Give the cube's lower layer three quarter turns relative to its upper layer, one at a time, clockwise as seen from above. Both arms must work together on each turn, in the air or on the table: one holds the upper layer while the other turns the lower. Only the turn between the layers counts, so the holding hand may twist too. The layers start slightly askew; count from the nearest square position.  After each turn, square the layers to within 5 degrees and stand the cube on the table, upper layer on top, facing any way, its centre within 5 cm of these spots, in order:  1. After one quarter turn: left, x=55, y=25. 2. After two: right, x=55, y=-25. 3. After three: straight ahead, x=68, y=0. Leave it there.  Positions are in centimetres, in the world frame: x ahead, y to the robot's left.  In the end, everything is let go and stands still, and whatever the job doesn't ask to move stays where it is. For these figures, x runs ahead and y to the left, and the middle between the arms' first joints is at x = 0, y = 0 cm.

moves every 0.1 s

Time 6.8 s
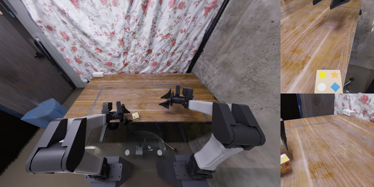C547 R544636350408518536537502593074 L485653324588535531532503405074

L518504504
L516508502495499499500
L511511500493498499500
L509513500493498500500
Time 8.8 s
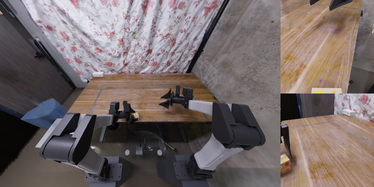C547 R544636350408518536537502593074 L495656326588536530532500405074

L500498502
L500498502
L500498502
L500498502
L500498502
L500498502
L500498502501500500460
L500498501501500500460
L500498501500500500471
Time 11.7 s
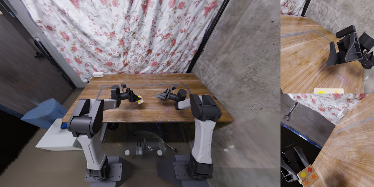C547 R539639365410497543520585549074 L502633358592511538538450422047

R489489519477503516500 L505498534471492481490
R489490519477503516500 L504498537472491481490
R489491519477503516500 L504499539473490481490
R489491519478503516500 L504500541473490481490
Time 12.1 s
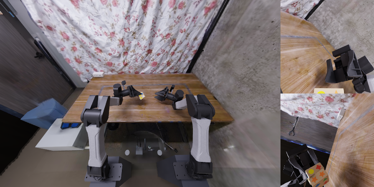C547 R536639369412494547510595530074 L504633369591504541532431435047

R489490519479503516500 L504500542473489481490
R492489515485502512500 L503500528479492486490
R492489514492501508500 L502499526482492487490
R492489513498500504500 L502498526485493488490
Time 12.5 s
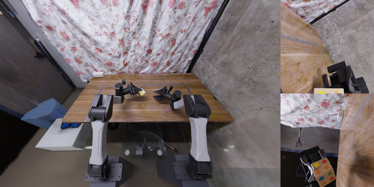C547 R534639373414492551498599511074 L505633380588499548524414455047

R491490513 L502499528485492488490
R492492509 L501502520488494491490
R492494509 L502502517489494491490
R493495509 L503501516490495492490
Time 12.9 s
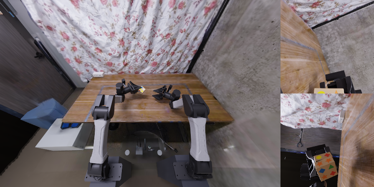C547 R532638375414492551497599511074 L505633386585497553518408466047

R492495509 L503501516490495492490
R492495508 L504501514490495492490
R493494508 L505503512491495493490
R493494508 L505503511489494491490
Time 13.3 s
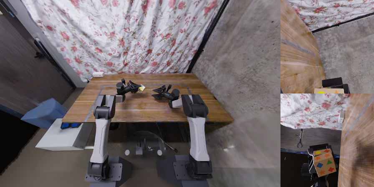C547 R531638376414492551497599511074 L505633390583496556513404474047

R492494508 L506503511487494489490
R492494507 L505503511486494488490
R493495506 L504503509489495491490
R495495505 L503502506493496494490
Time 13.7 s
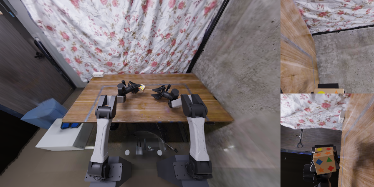C547 R530637377414492551497599511074 L505634392580495560505401485047

R496495505 L503501504497497497490
R496496505 L503501503498498498490
R496495505 L503502503
R497496503 L504502502
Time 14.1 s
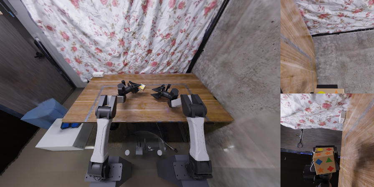C547 R529637378414491551497599512074 L505633393579495561504401487047

R498498502 L504502502
L502502501
hold
hold
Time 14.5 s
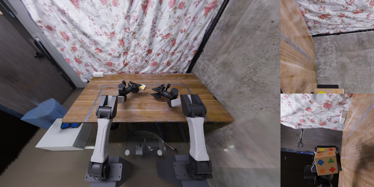C547 R529636378414491551497599512074 L506634393578495562503401488047

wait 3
R488497507502501499500
R476496514503501498500
R467494518506501498500
R465493519508501497500
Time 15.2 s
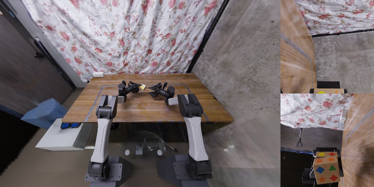C547 R522635382414491550497599513074 L506634393578495562503401488047

R473495518508502497500
R480497517509503496500
R488498514509504496500
R491499511509504496500
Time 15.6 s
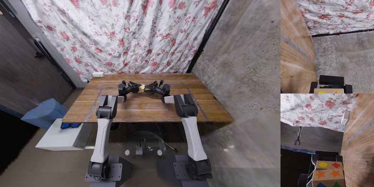C547 R513634387413491549500598519074 L506634393578495562503401488047

R494500508506503497500
R495501506504502498500
R497501505503501499500
R499501504
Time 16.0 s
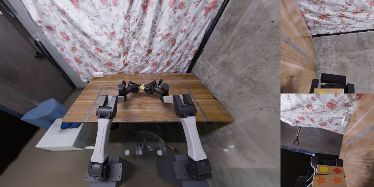C547 R511633389414490550503597523074 L506634393578495562503401488047

R500501502501501499460
R500501501501501499460
R500501501501501499471
R500499500502501500485
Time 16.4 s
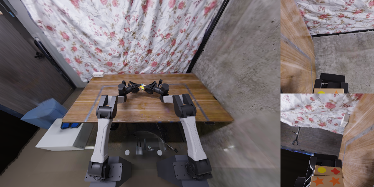C547 R511634389414491550503597523046 L506634393578495562503401488047

R500499500502500500485
R500499500501500500485
R500499500513502493490
R500500500526504485490
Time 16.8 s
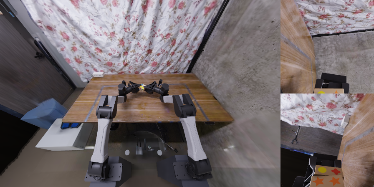C547 R511634389414490550506595529046 L506634393578495562503401487047

R501500500541506477490
R501497500551507470490 L501498499
R502494500557508467490 L501495499
R502494500561509465490 L501495499
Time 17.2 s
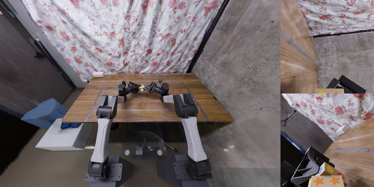C547 R510636389414490550528573563046 L506635394578496562504401488047

R502494500560509465490 L501495499
R502494500559508465490 L501495499
R503494500549507472490 L501495499
R503494500539506478490 L501495499
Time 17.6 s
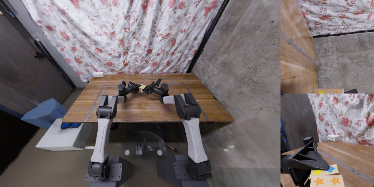C547 R510636389414490549548510587046 L506635394578495563504401488047

R503494500524504486490 L501495499
R503493499513503492490 L501495499
R503493498506503496529 L501495498
R504493498502502498529 L502495498
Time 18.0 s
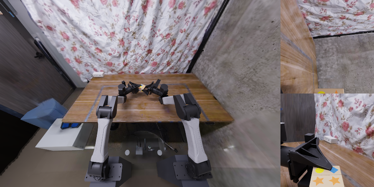C547 R510637389414491549550493586062 L506635394577495563503401489047

R504493497501502499523 L502496498
R502491496 L501496499
R502489496 L501497499
R501487498 L501497499
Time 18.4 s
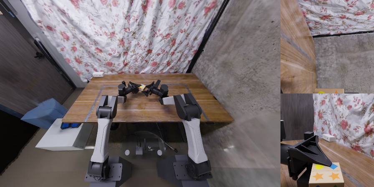C547 R511637389414492551551493585074 L506635394578495563503401490047

R500489499 L501497500
R509497494 L500497500
R517504489
R525507485
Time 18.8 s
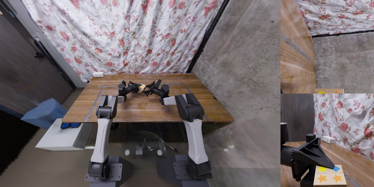C547 R512635386415491551552491585074 L506634394578495562503401488047

R530505485
R529503487
R521501488
R514502488499497501500
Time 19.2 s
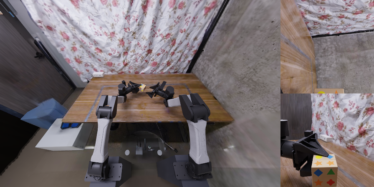C547 R521636383416490553554490584074 L506634394578495562503401488047

R511502489498496501500
R511503490498497501500
R511502492499497501500
R510501492
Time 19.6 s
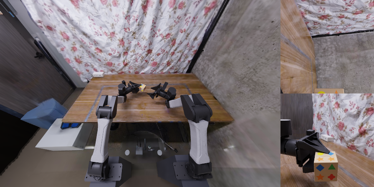C547 R524636381415490552553490584074 L506634394578495562503401488047

R510502492498497500500
R510502492498498500500
R509501493
R506501495
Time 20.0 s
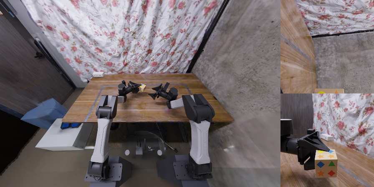C547 R526636379415491552553491584074 L506634394578495562503401488047

R504501497
R503501497
R503501497
R503501497
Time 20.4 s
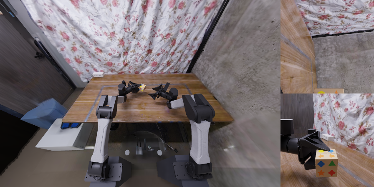C547 R527636379415491552552491585074 L506634394578495562503401488047

R502501498
R501501499
hold
hold
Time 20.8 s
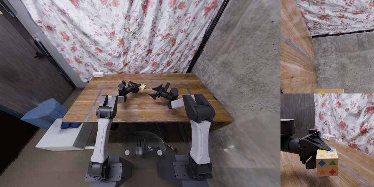C547 R527636378414491551551492585074 L506634394578495562503401488047

hold
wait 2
R508502496497500498500 L494501499504500507490
R515503492494501495500 L487501498507499514490
R525502485491501492500 L478497495512499519490
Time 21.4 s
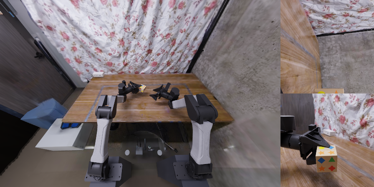C547 R530639376414498552552500586074 L506635393579501562511401488047

R531495481493501490500 L468493493516499522490
R533491478496501489500 L459494494518499523490
R532491477497500488500 L455499494517499524490
R524494482499499489500 L456504493517499524490
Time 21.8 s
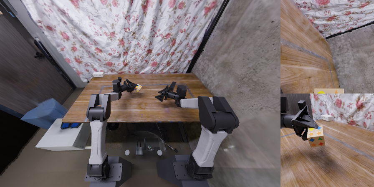C547 R540638369416512553554508584074 L496632391577509564529407477047

R516496488501499491500 L459507492516500524490
R507498495503499493500 L460507492516501524490
R502500498504499496500 L459506492516501525490
R501500500504499497500 L458504492517501525490
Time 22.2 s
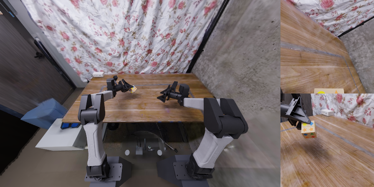C547 R544637366417518553554505584074 L482633389573520566552422466047

R500500500503499498500 L457504493517501525490
L457505493517501525490
L457508493516500525490
L457511494515500525490
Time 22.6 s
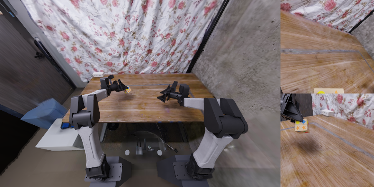C547 R545637367417518553554503584074 L470632386568526568566439456047

L456512495514499525490
L455516495514498525490
L455519495514498526490
L463525496513497526490
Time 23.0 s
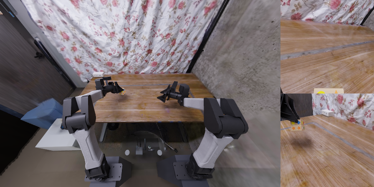C547 R545637367417518552554502584074 L457635384561531573579466449047

L471529498513497526490
L480531500512497525490
L485530501512497525490
L489526501508497519490
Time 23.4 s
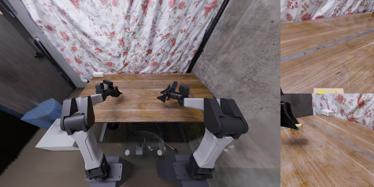C547 R545637367417518552554502584074 L452642383553534578584489447047

L493523501504498512490
L497521501502499507490
L498523501501499504490
L499528498498499502490
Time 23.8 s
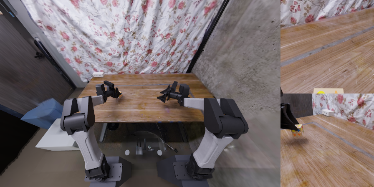C547 R545637367417518552554502584074 L450644384549533581585501448047

L500531497496499501490
L501534497495499501490
L501536498495499501490
L501537497495499500490
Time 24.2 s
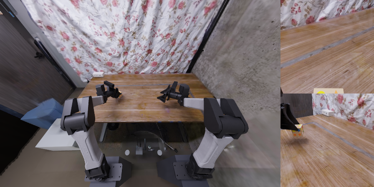C547 R545637367417518552554502584074 L449645384549532581585503448047

L501540496494499500490
L501541496493499500490
L501537496494499500490
L501534496494499500490
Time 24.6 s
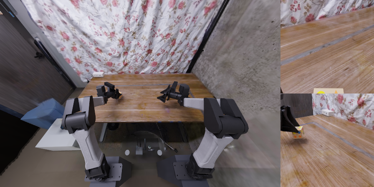C547 R545637367417518552554502584074 L449647384549533581585503448047

L501531496494499500490
L501531497494499500490
L501530497494499500490
L501531497494499500490
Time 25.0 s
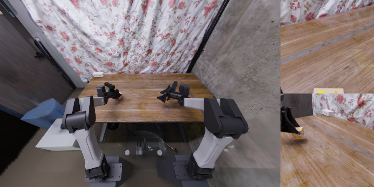C547 R545637367417518552554502584074 L449649384549533581585502448047

L501526497495499500490
L501515497
L501504500
hold
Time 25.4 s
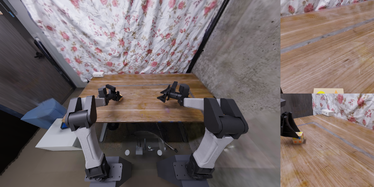C547 R545637367417518552554502584074 L450655383548537580586500448047

hold
hold
hold
L500500500500500500529
L500500500500500500529
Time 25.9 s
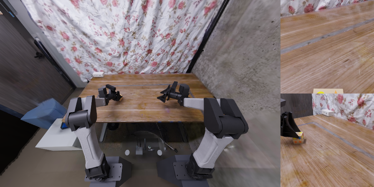C547 R545637367417518552554502584074 L450655383548537580586500449051

L500500500500500500523
hold
hold
hold
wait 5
